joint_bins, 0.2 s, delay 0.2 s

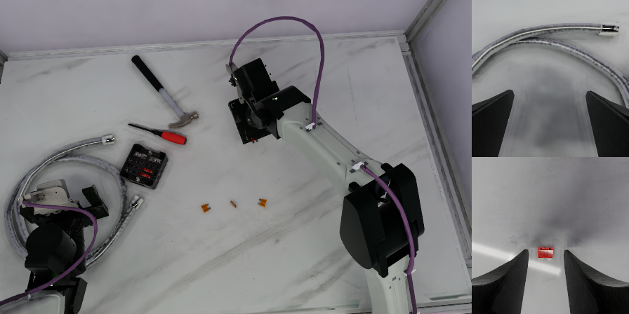R joints 24 133 111 -42 3 5, 477 -91 26, 41 14 -90, 33 -95 0, 42. L joints -6 91 11 64 -19 -1, 346 329 46, 94 23 -26, 22 -97 -8, 84. Camera 142 -10 763, 34 -4 -94, -8 -100 1

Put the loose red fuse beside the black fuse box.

128 129 126 130 128 128 128 128 128 128 128 128 128 255
